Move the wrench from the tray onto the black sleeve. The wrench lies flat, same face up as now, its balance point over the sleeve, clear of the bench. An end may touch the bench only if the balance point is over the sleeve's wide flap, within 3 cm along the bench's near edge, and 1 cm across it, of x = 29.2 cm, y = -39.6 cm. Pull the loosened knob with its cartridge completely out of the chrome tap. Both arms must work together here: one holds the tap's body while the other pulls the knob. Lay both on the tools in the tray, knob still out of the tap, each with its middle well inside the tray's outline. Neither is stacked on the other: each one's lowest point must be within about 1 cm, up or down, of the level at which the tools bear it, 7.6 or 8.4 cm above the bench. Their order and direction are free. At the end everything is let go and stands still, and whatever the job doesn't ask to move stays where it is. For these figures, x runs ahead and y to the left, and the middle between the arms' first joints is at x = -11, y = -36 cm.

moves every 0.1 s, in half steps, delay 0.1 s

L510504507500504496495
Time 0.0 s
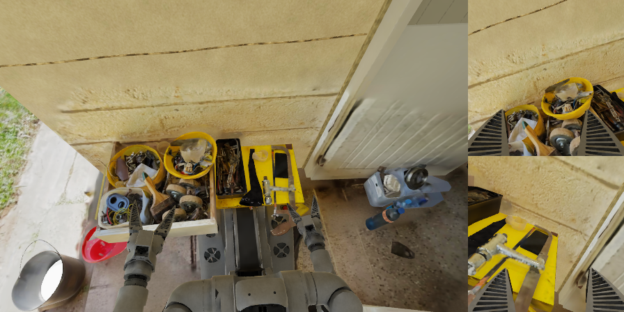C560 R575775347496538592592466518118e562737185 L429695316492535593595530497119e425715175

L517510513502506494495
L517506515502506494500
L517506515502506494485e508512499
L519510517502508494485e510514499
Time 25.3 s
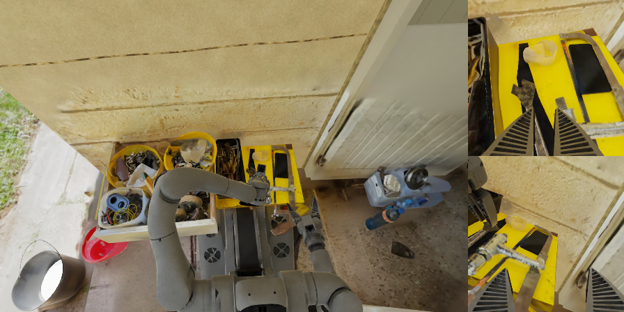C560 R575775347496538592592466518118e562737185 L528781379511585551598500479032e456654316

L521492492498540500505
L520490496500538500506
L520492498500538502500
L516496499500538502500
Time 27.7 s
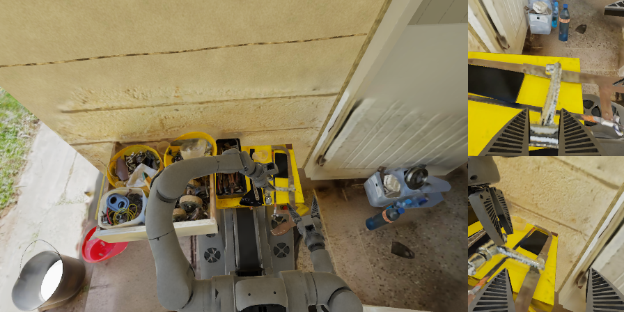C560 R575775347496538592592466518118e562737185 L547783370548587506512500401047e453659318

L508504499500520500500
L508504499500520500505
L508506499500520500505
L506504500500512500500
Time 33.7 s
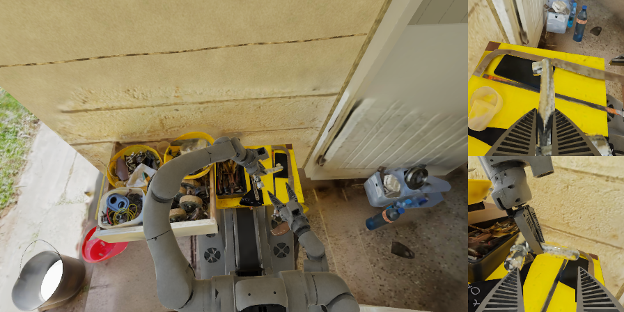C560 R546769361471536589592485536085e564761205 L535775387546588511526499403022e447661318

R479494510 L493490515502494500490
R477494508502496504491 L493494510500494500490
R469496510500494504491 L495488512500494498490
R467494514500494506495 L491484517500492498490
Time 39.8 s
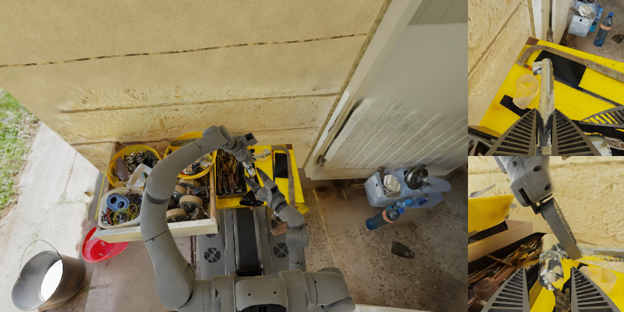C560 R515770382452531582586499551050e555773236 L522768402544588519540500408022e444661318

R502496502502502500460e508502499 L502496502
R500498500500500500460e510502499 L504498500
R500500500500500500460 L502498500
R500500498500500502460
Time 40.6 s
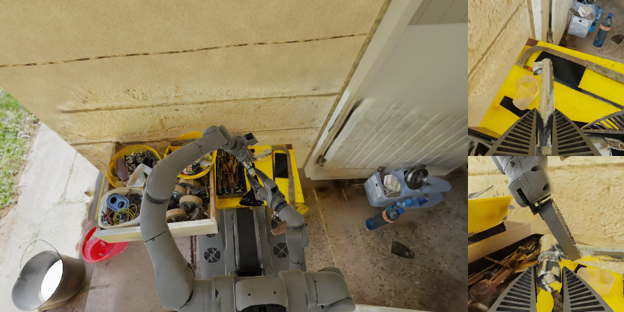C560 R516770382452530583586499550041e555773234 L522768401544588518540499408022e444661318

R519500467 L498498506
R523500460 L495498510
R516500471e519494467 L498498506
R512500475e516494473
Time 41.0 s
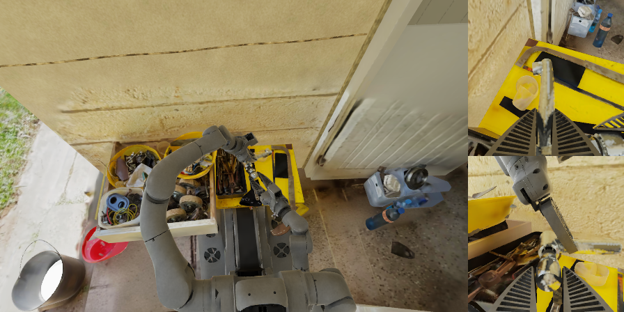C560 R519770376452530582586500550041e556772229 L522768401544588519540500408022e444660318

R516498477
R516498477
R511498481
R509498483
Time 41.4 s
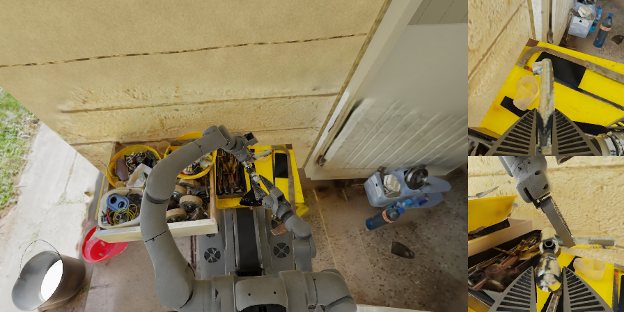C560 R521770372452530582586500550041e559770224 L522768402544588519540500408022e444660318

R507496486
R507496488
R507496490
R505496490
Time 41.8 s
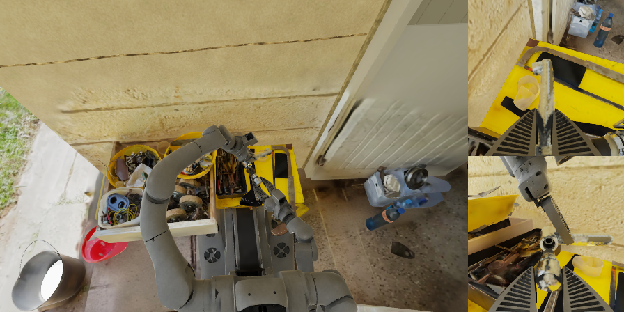C560 R523770370452530582586500550041e559769221 L522768402544588519540500408022e444660318

R505496490
R505496492
R502496496
R500494498
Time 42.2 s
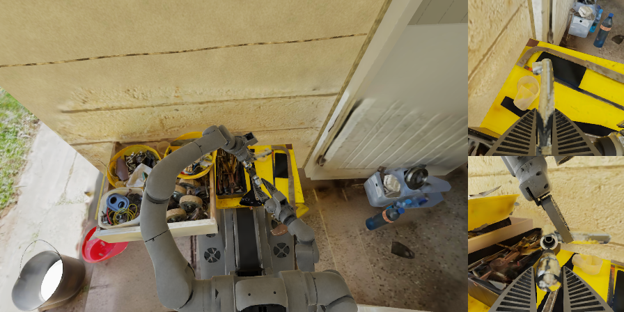C560 R524771368452530582586500550041e559769219 L522768402544588519540500408022e444660318

R500494500
R500494500
R500496500
R500496500
R500496500
R500496500
R500496500
R502496498
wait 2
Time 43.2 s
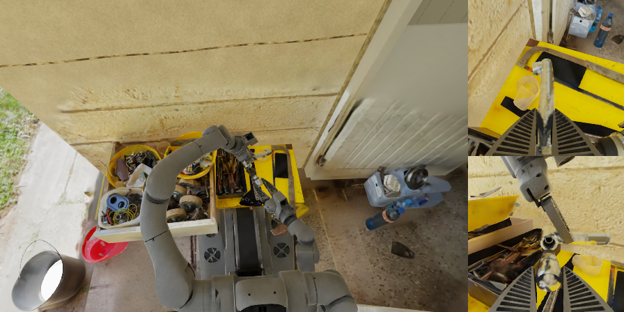C560 R524770368452530582586500550041e559768219 L522768402544588519540500408022e444660318

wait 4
L496502500500492500490
L490502501500486500490
R498500500 L480502494496476502490
R498500500 L472502498496468502490
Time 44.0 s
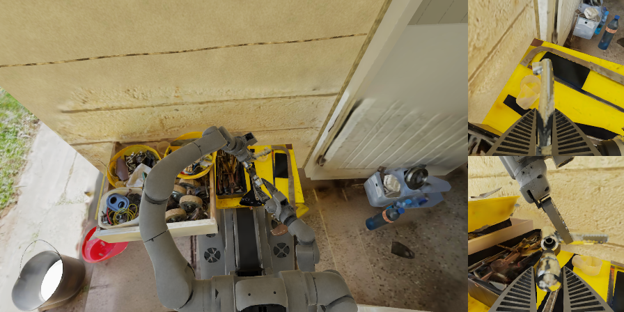C560 R524770368452530582586500550041e559768219 L521768403542588522547500412022e442660317

R486500501500498500490 L468502498498464504490
R474500500500496500490 L464504495498464504490
R480502500 L476502494498476502490e476508496
R482506501500498498490 L482502495498482502490e480510498
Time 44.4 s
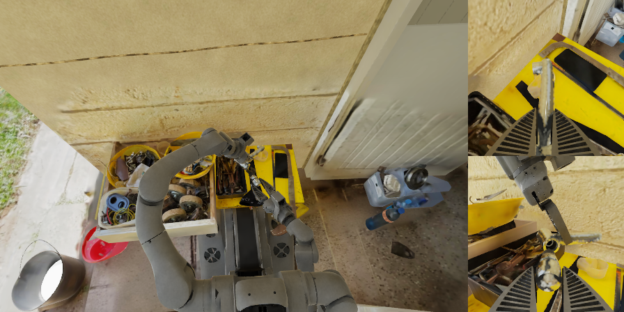C560 R520769368450529581585500552041e559769219 L515767404534588532567501426022e439660316

R476504500498496498490 L483510493496482502490
R472502502 L479512490496480504490
R474502502500496498490 L482506495498480502490
R476502502 L484504495498482502490
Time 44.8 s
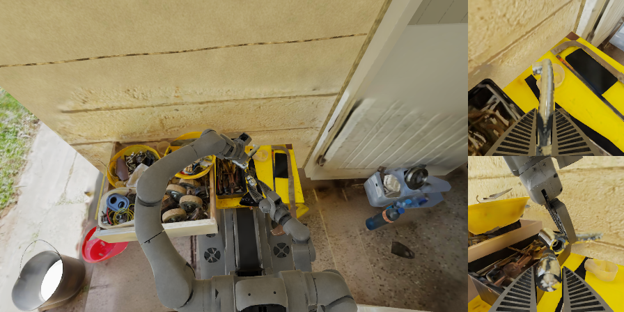C560 R515769367448530580584500555041e560769220 L512768404529589534576500435022e437661316

R474504500500496498490 L484502497500480502490
R472502500 L482502499500480502490
R474504502500496498490 L482502499500480500490e490508499
R474504502 L482502499500480502490e490508501
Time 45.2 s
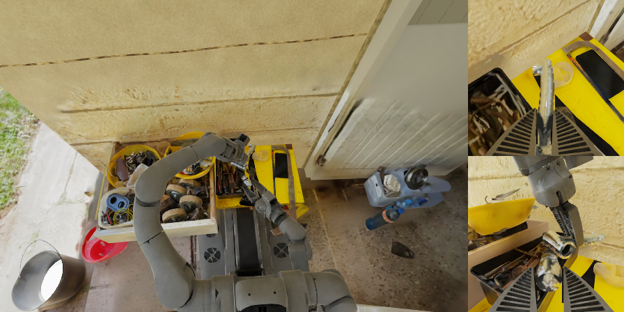C560 R509769367446529579582500557041e560770222 L509768404523590538584501446022e436660315

R472504500498496500490 L486506495498480502490
R472504500 L486508495498480502490
R472504502500496498490 L484506497498480500490
R476504502 L484506495498482502490
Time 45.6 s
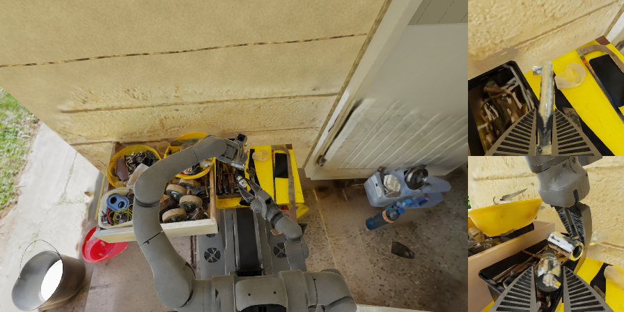C560 R503769367443529577580500559041e559770223 L505768404516590540591502459022e435661315

R478506502500498498490 L484504497498482502490
R480504500 L486502499498484502490
R482506503500498498490 L488502497500486502490
R484506503 L488502497500486502490
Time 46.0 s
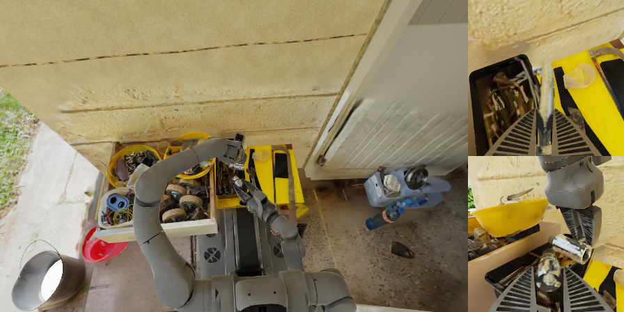C560 R499769366442529576579500561041e559771224 L502769404511591541596502471022e436661316

R492506503 L492504495498492500490e514482495
R494508502498498500490 L490506497498492500490e520478496
R494510504 L492500501500488502490
R492512503e490498499 L492500501500488502490
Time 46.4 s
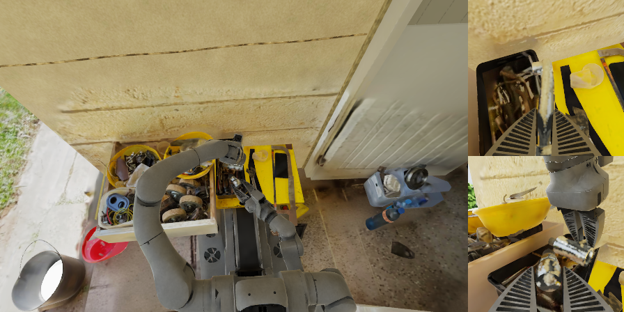C560 R496770366441530575578500562041e558771225 L500770404507591541598502479022e438659315

R490510501e488496495 L490508497498490502490
R488508501 L488508497496490502490
R490508499 L488508497496488502490e520488500
R496510502 L490512497498492502490e520486498
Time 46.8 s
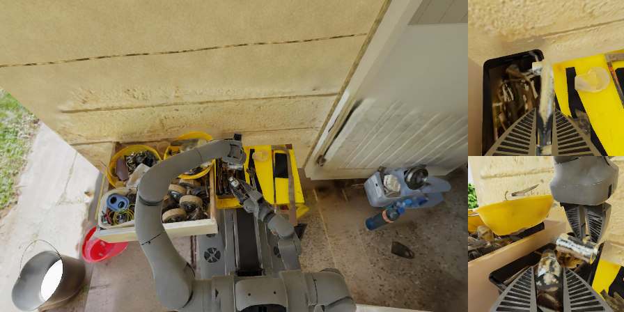C560 R494771366440530574578500563041e557771225 L498771404503592540599503486022e440658315

R498510502 L496504502500496500490
R498510502 L498504500498496500490
R498510502 L494512498498494500490
R498510502 L492514497498494500490
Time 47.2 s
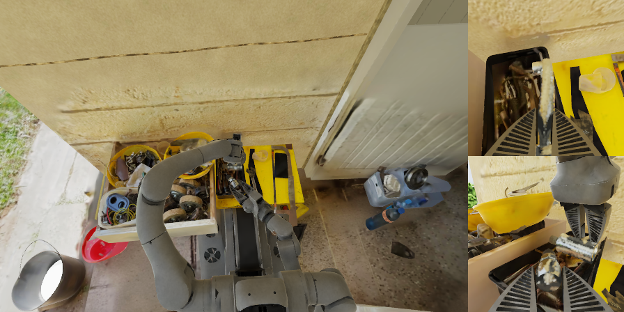C560 R494772367440530575578500562041e557770224 L497772405502592540599503490022e443657315

R498510502 L490516493496494502490e512498501
R498508502 L492514493e514494499
R500508502 L498506500
R502510502 L502506500
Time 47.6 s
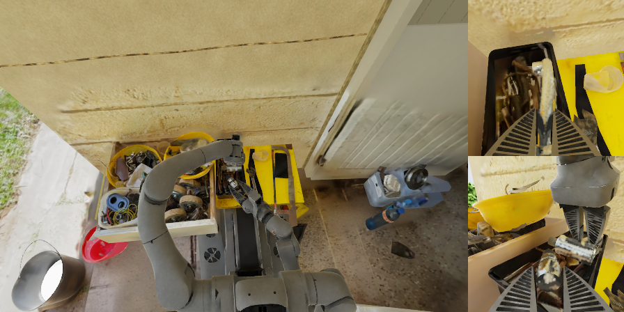C560 R493774367440530574578500563041e557770224 L496774404500592538600504492022e444657316

R502508500 L498508498
R502504500 L498506498
L498506496
L498506496
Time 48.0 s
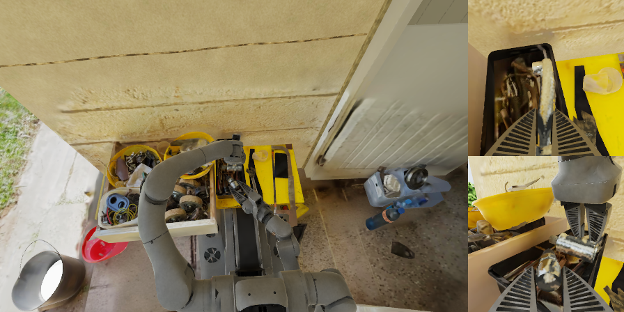C560 R494775367441530575578500562041e557770223 L496774405500592539600503493022e445657316

L496506496
L496506496
L498506496
L498506496
L498506496
R500502500500500498520 L498506496500500500520
R500502500500500498520 L498506496500500500520
R500502500500500500519 L496504498498500500519
R500502502500500500506 L496504496
L498504496
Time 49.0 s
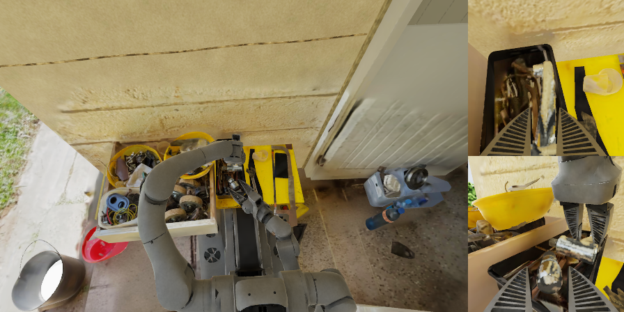C560 R493775367441530575578500562058e557770223 L496774405500592539600503493040e445657316

L501506492
L501506492
R504492496 L501496490
R509484493 L501486488
R513472485 L503464488
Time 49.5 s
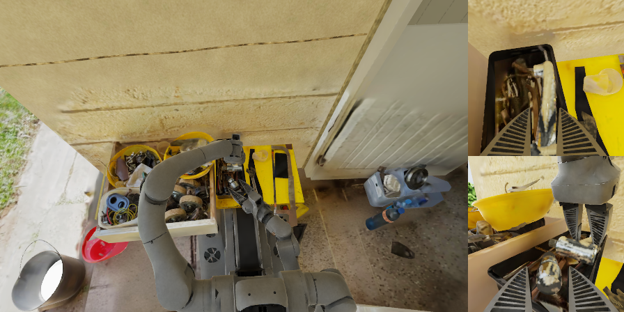C560 R494773366441529575578500562058e558770223 L496773405500592539600503493040e445656315

R518468479 L505450488
R520456473 L509434485
R522448470 L513426483
R518452475 L513434485
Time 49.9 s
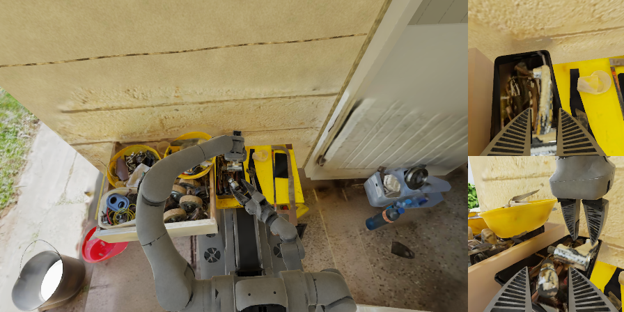C560 R497766363441530575578500562058e559770223 L498763403500592538600503493040e445652313

R513462483 L511450487
R507480490 L507474490
R502494496 L502492494
L500500494
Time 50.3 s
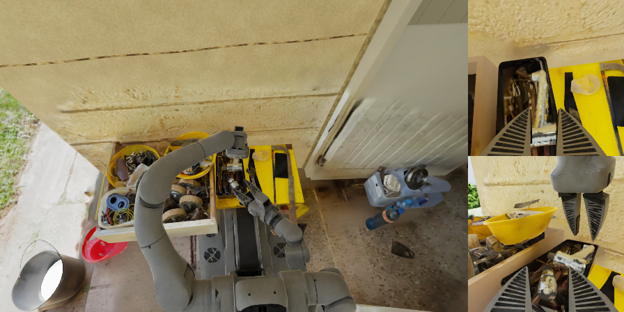C560 R500759360441530575578500562058e560771225 L500755401500592539600503493040e445648310

L500502494
L500502494
L500502494
L500502494
L500502494
L498502496
L500500496
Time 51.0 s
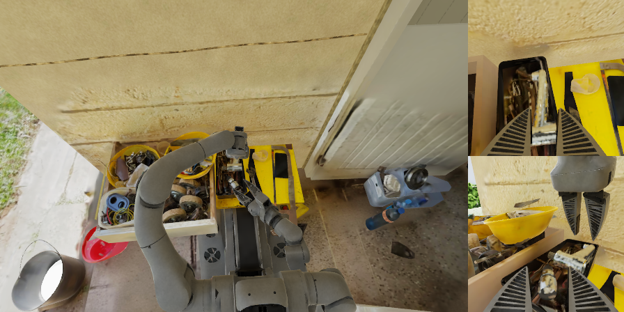C560 R500760360441530575578500562058e560771225 L500755401500592538600503493040e445648310

L500500498
hold
hold
hold
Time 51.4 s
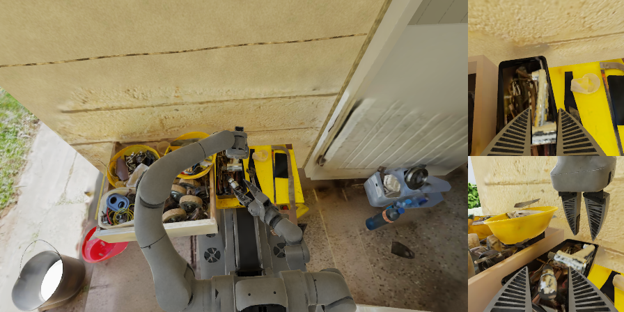C560 R500760360441530575578500562058e560771225 L500755401500592538600503493040e445648310

hold
hold
hold
hold
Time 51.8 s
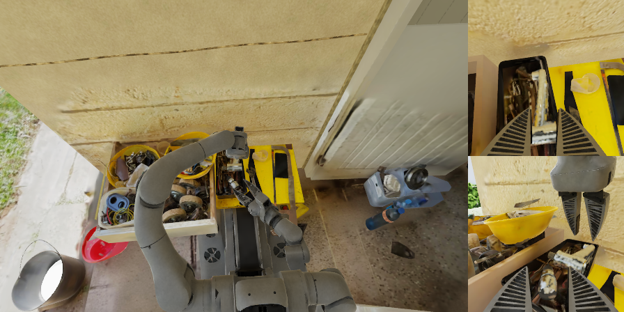C560 R500760360441530575578500562058e560771225 L500755401500592538600503493040e445648310

hold
hold
hold
hold
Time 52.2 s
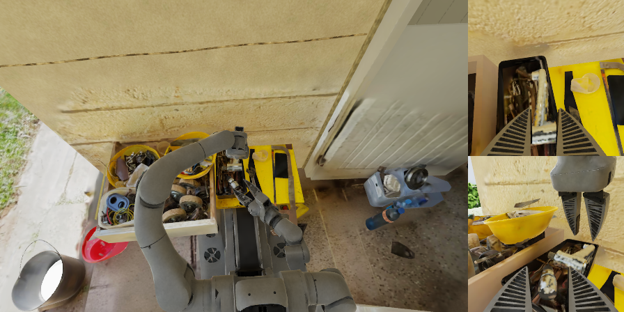C560 R500760360441530575578500562058e560771225 L500755401500592538600503493040e445648310

done
